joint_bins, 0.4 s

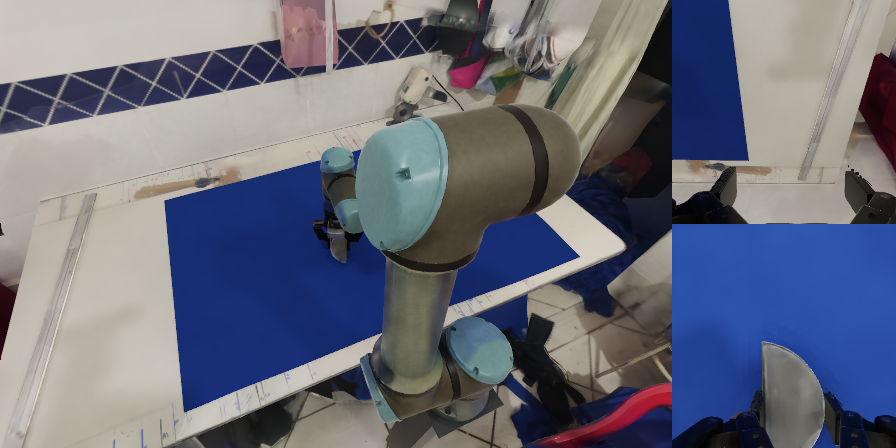R joints 84 -81 129 -139 -90 21, 438 -231 40, 0 0 -100, 44 90 0, 50. L joints 72 -127 111 -103 -81 -15, 373 385 446, 51 1 -86, -1 100 0, 87. Camera -119 -8 821, 61 -24 -75, -38 -93 -1

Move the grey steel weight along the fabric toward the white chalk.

128 135 131 119 128 128 25 128 128 128 128 128 128 254
